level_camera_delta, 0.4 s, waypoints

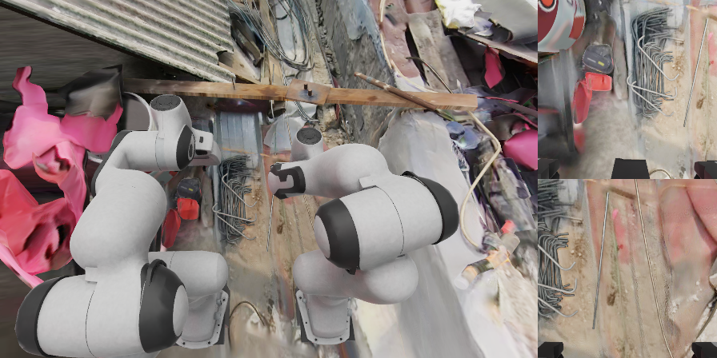R 114 931 551, 0 100 7, 100 0 2, 77. L -240 798 519, -1 100 0, 100 1 3, 78. Camera 1216, 1 86 52, 100 -1 0

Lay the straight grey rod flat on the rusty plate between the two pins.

R427678527505510503500
